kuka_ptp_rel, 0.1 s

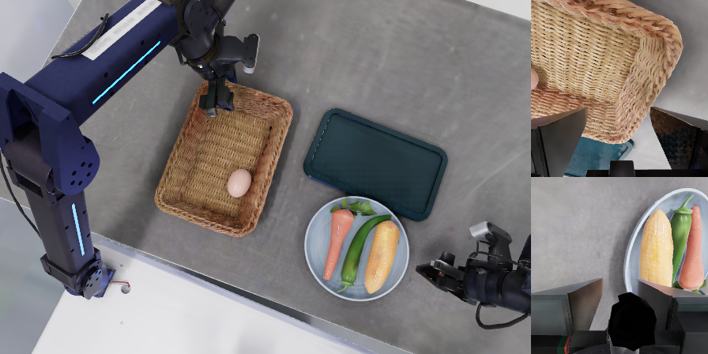R joints -13 89 51 -57 -31 -16, 234 -263 60, -1 51 -86, -2 86 51, 34. L joints -9 119 103 -69 17 60, 408 185 107, 2 -31 -95, 94 33 -9, 57. Camera 127 0 776, 22 10 -97, 37 -93 -1

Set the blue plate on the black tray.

R: GRIP(33.9)
L: PTP_REL {A1 1.36, A2 1.27, A3 1.46, A4 -0.87, A5 0.51, A6 3.68}
L: GRIP(60.4)
